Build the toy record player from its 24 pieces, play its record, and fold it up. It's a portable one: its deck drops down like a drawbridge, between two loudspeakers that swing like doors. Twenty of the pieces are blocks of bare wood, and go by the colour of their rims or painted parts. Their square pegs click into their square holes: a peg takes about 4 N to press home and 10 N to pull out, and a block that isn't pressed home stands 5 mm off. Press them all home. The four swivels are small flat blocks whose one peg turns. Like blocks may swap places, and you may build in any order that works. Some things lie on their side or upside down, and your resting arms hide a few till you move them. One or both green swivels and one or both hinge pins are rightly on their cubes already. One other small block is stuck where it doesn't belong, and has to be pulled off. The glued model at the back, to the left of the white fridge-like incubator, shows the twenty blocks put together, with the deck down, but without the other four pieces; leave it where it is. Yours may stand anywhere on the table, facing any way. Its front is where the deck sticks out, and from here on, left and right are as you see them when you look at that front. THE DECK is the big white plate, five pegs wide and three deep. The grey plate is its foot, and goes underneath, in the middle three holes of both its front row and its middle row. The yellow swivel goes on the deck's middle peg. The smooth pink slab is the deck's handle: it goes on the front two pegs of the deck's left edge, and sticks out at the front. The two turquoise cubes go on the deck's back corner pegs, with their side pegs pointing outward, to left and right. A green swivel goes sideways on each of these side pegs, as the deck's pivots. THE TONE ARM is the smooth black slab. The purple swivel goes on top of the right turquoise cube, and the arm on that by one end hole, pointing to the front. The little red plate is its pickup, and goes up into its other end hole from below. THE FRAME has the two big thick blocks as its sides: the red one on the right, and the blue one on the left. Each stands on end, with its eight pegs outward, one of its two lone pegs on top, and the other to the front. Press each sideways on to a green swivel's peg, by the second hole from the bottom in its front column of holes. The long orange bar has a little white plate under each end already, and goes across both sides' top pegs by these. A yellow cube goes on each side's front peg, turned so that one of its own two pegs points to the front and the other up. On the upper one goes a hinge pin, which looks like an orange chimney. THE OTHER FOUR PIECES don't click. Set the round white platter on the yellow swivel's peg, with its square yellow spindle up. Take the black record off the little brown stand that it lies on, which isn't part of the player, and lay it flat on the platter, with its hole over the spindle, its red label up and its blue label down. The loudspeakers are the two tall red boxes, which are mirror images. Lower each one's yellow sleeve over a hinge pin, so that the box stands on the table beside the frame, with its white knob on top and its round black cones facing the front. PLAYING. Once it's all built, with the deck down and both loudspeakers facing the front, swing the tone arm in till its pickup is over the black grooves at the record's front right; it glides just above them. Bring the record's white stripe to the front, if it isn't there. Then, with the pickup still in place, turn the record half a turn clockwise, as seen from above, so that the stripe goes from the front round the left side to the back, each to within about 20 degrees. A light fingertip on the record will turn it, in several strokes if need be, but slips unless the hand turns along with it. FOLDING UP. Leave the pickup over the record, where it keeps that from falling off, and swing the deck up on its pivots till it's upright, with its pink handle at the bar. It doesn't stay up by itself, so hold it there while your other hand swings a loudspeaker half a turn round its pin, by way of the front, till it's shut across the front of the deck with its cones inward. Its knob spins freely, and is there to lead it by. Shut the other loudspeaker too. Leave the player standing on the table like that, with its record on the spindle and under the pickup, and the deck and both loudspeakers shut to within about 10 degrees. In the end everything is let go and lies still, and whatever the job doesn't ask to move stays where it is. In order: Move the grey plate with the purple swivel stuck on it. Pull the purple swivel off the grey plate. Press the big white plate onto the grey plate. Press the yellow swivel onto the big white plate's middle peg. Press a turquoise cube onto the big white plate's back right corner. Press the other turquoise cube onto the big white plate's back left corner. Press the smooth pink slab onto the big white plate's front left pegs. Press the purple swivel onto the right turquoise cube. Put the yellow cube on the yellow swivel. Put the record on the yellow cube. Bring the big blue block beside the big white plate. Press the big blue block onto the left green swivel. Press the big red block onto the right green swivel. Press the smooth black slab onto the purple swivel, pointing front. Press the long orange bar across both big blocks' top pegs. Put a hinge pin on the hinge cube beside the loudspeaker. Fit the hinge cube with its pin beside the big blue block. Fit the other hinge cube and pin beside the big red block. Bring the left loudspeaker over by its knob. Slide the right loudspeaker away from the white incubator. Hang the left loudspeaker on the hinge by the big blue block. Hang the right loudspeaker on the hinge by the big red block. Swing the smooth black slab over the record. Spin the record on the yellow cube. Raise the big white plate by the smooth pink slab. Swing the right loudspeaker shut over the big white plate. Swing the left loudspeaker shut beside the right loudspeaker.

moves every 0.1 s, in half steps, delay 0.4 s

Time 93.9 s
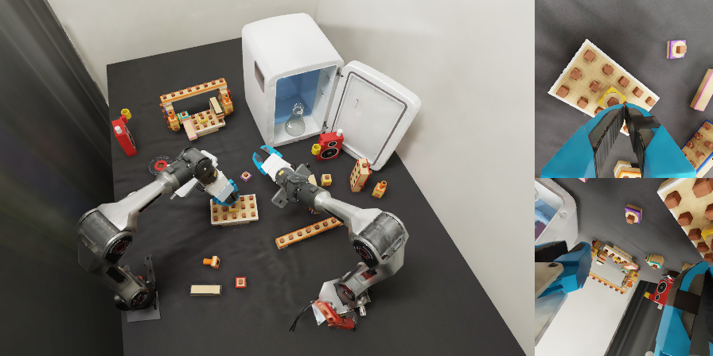C559 R501723415469560573434542437021 L479734372518597519565474571000

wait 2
L500516500
L498532499
L499538497
L496540494
L490542488494500504500
L483544483493500508500
L477544476490500509500
L473544471487500512500
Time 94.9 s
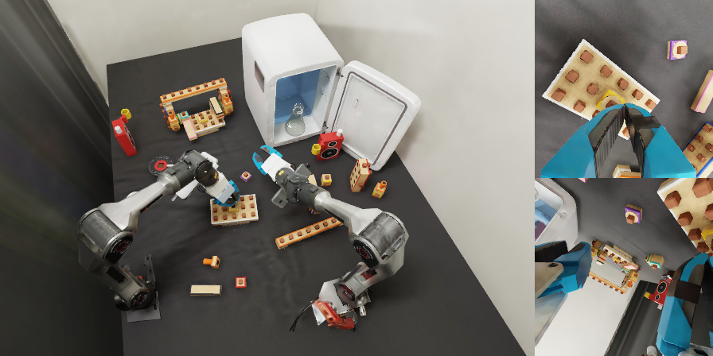C559 R501723415469560573434542437021 L479737373519596519565473571000

L467552462484500515500
L460556457480500518500
L466548472486500514500
L470538489492498510500
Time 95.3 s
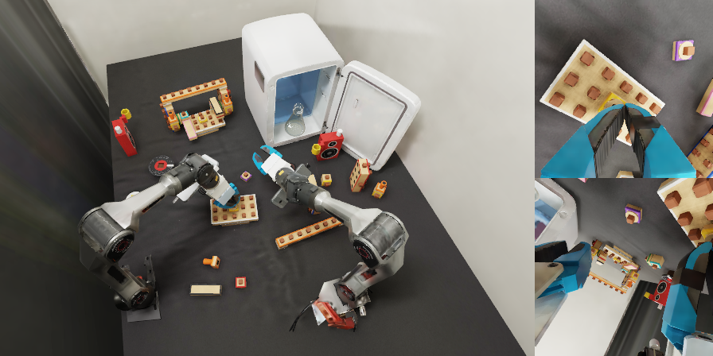C559 R501723415469560573434542437021 L479740373518596520565473571000

L458544480488500515500
L444550468484500520500
L447552453480500520500
L455554438476502519500
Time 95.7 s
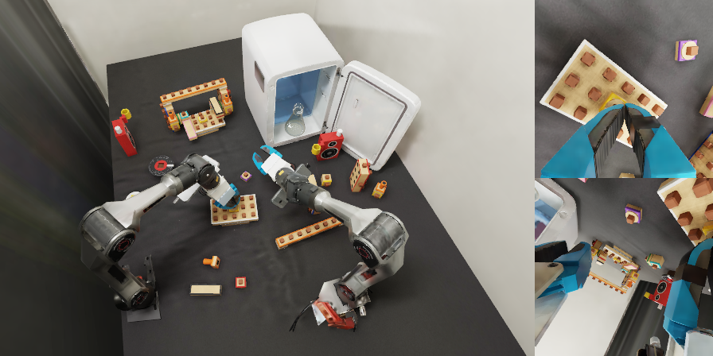C559 R501723415469560573434542437021 L479741373517597519566474571000

L470548442478502513500
L483544449479500509500
L479542460483498511500
L472542472488498510500
L477526481491498507500
L485512488494498504500
L491494490497498501500
L498476495499498497500
L496478494
L495480496
L497486497
L495490496
L495492496
L495492496
L497494497
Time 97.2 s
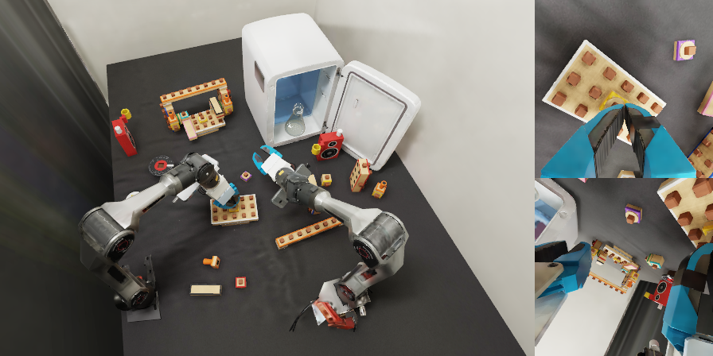C559 R501723415469560573434542437021 L479739373517597519566474571000

L499496497
hold
hold
hold
hold
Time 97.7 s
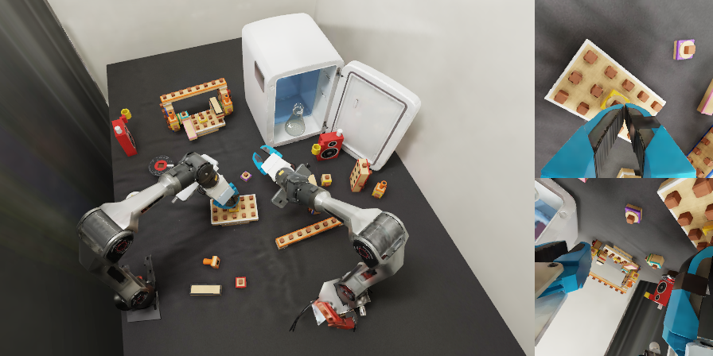C559 R501723415469560573434542437021 L478739372518597519566474571000

R529480496507500492500 L494466498503498499540
R558460494513502483500 L489434496503496499540
R602446491521504467500 L474428529500458487540
R636442491524504453500 L462440567498420476526
R662454488524508443500 L445472595493388467512
R672462485522508436500 L438494603491378462500
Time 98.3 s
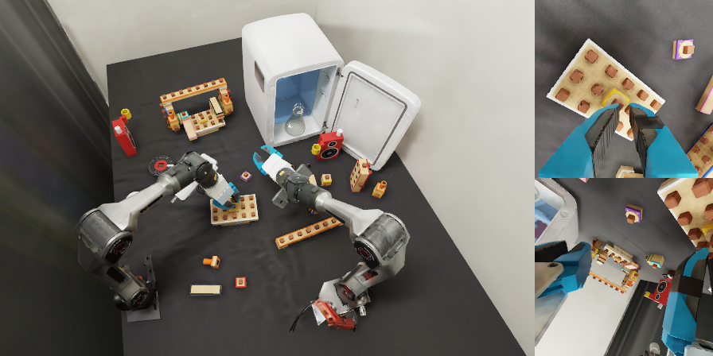C559 R503720414469559574435544438021 L478734371518596519565473571031

R675478478515508431500 L432506607492374459500
R676484474512508428500 L424516606493374457500
R676494468507508424500 L413522602494374453500
R673500464503508422500 L406526602495376451500
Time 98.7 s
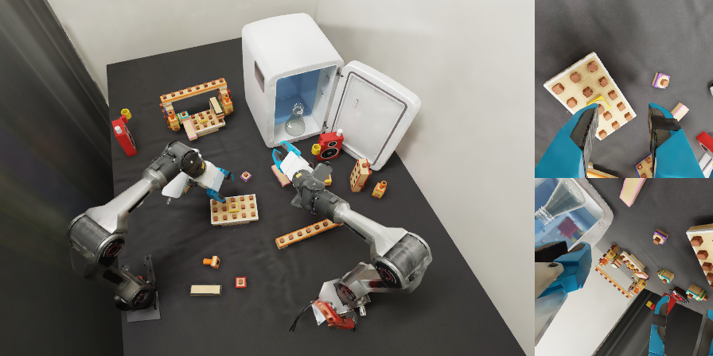C559 R524711411485555582448567446021 L470726384520594527518469593056

R674508458496508419500 L404532592497382452500
R673510454491510420500 L404536586499390452500
R670516444486510418500 L415546573498406459500
R668518439482510416500 L426554562501422464500
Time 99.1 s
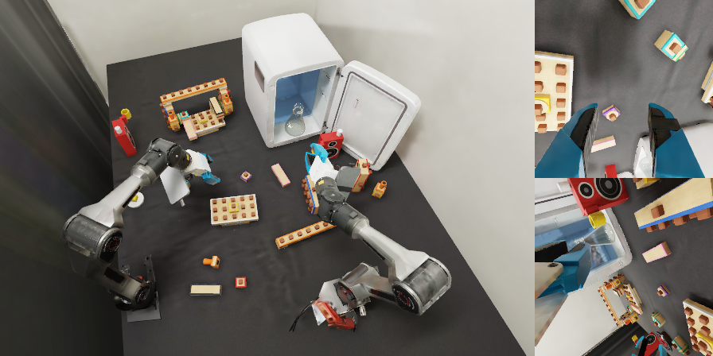C559 R551708406508551585476584451021 L456728401518591538446477581056

R663522431474508416500 L455560545500450477500
R660524425469508416500 L477562534500470487500
R653528416461508417500 L493546519500488494500
R649532410456508417500 L498528510
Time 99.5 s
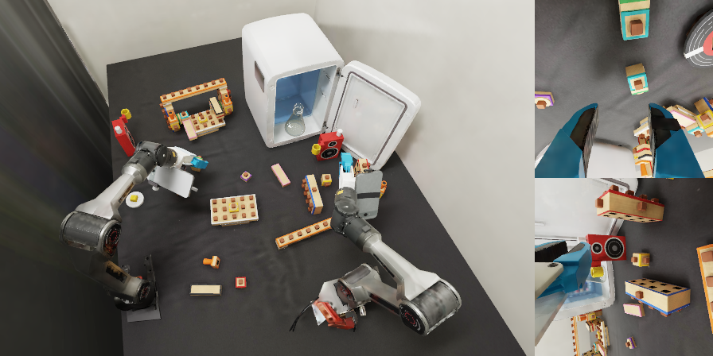C559 R576711398532548582511584446021 L441733414514587547408494538056

R633534407452506422500 L498516506
R620534408450504428500 L499514504
R599532417452502439500 L499514502
R584528425456502447500 L499514502
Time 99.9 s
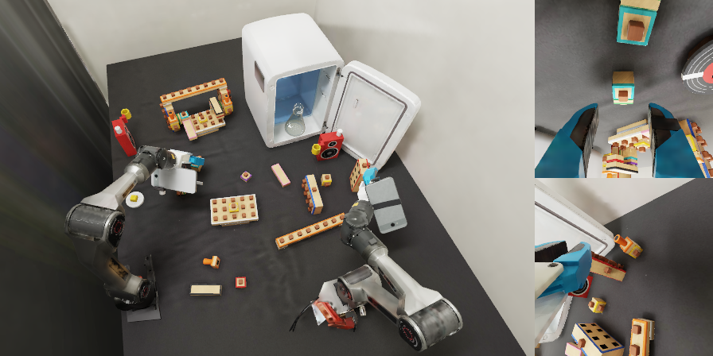C559 R599717385554544572542560432021 L438739417513586549403500526056

R563522440462500458500 L500512500
R550518451468500467500 L500508500
R533508468481502478500
R522500482490502488500
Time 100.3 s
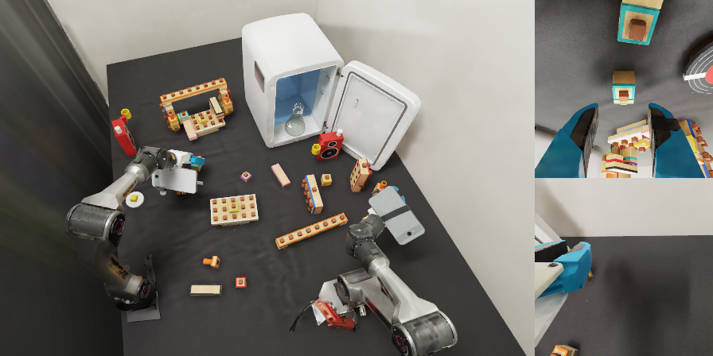C559 R616725371569541560557521420021 L438740418513586549403500525056

R514494490496502492500
R513492494496500492500
R510494495496500492500
R508494496496500494500
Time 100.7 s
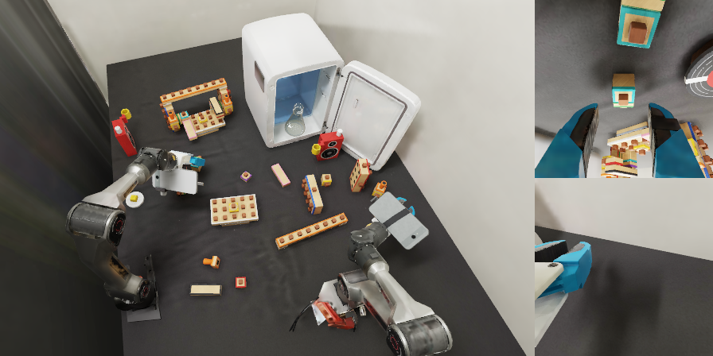C559 R620727366572540556558508419021 L438741418513586549403500525056

R506496496
R506496496
R505498498
R503498499
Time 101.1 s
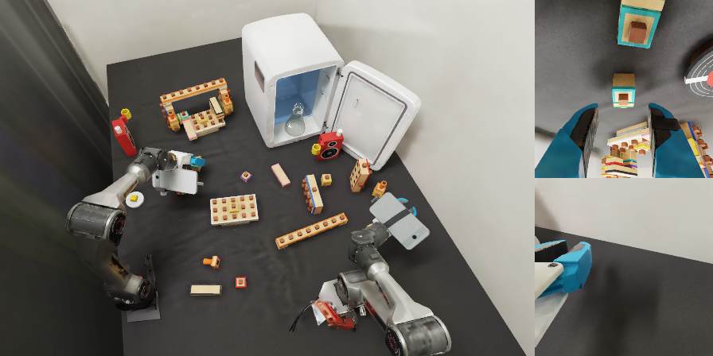C559 R620727366573540556559506419021 L438741418513586549403500525056

hold
hold
L501512503
L504524508
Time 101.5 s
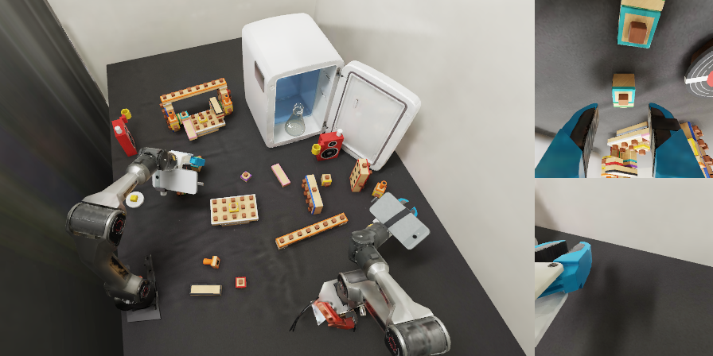C559 R621727366573539555559504419021 L438741418513586549403500525056

L503534510
L503534510
L503530510
L505526510
L505520508
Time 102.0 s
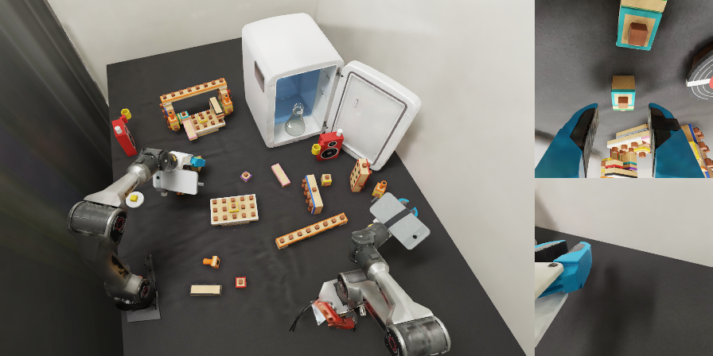C559 R621727365574539555558504419021 L438745418513586549403500525056

L504516506
L505508504
L504502501
L504500501
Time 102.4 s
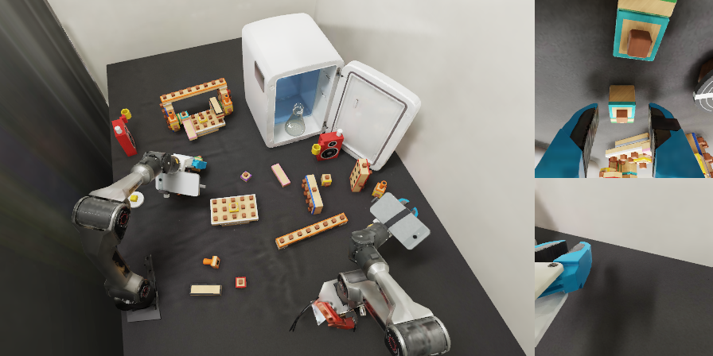C559 R621727365574539555558504419021 L438749420513586549403500525056

L504498501
L504498500
L504498501
L504498501
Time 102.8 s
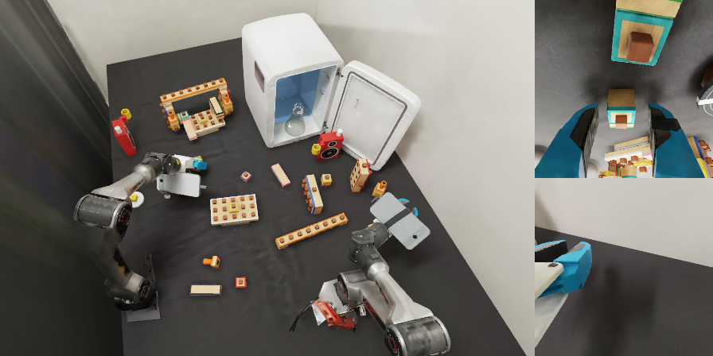C559 R621726366574539555558504419021 L439750420513586549403500525056

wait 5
L502498501500500500460
L502500501500500500460
L502500501500500500460
L500498500500502500471
L500500500500502500471
L500500500500500500471
hold
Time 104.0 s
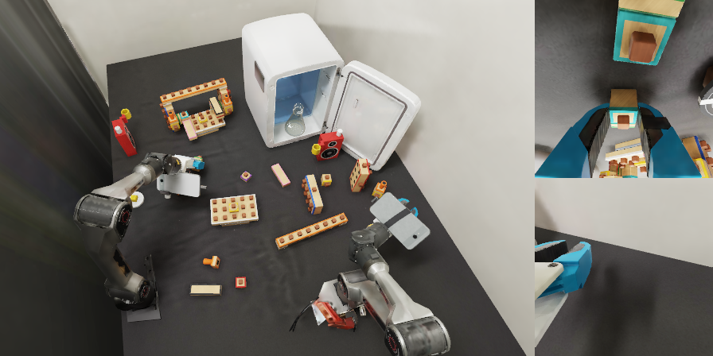C559 R621726366574539555558504419021 L439750420513586549403500525029

hold
hold
hold
R476486523508500512480
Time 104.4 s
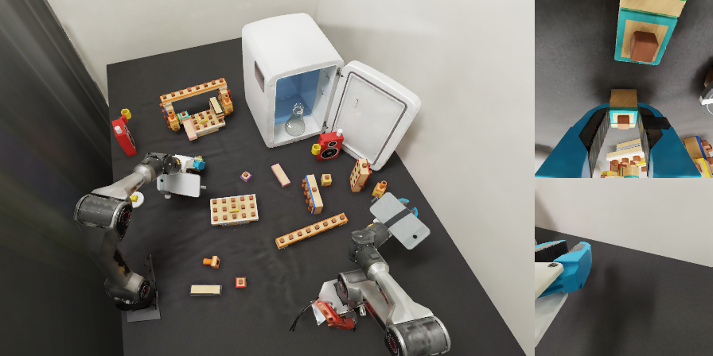C559 R621726366574539555558504419021 L439750420513586549403500526029

R451474546515498523480
R413466568518494537492
R387470575517490545500
R362482572510486547500
R351492566504482546500 L498500499
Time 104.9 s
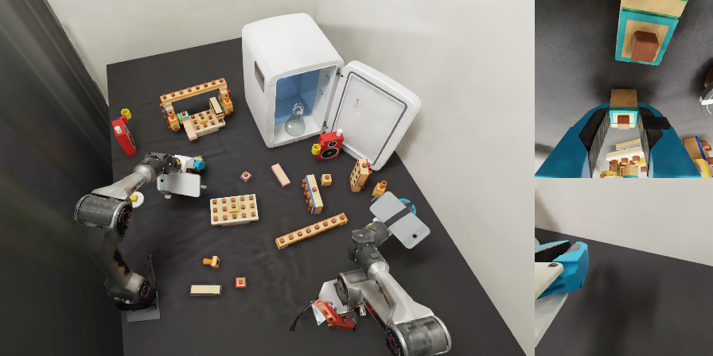C559 R618724369572540557558511419000 L439750420513586549403500525029

R341498554498480544500
R337502548497476542500
R330506537494474538500
R327508529492472533500
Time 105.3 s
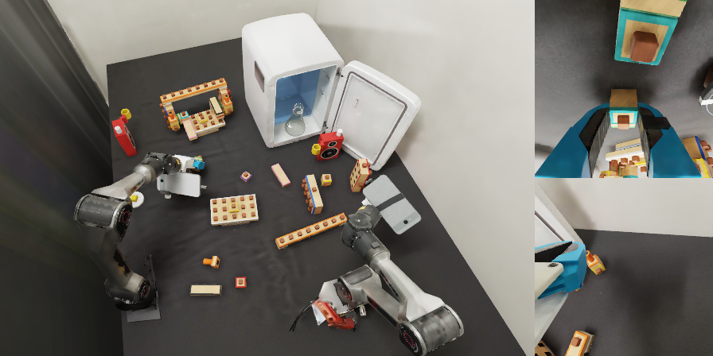C559 R595717383553551567558535427000 L439750420513586549403500525029

R321508521491470531500
R320508514490468528500
R320510503491466524500
R317512498492462522500
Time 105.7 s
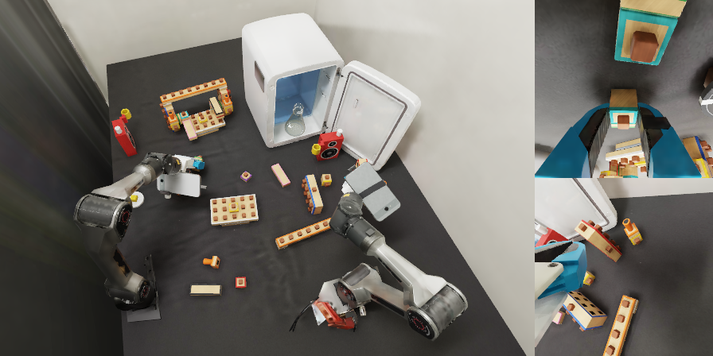C559 R572716388535561571559545433000 L439750420513586549403500525029

R316514489492460516500
R316516485493458514500
R315518476497456509500 L501468498
R318518468498454506500 L501436496
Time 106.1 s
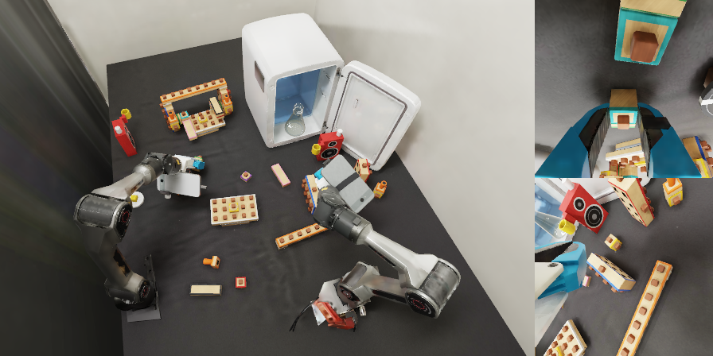C559 R545717390515568572565549441000 L439750420513586549403500525029

R319522458502450501500 L540418479496522505490
R323522455505446498500 L577410467495542507490
R325526448511442493500 L617432443493564508490
R330528441516438491500 L641454427492576505490
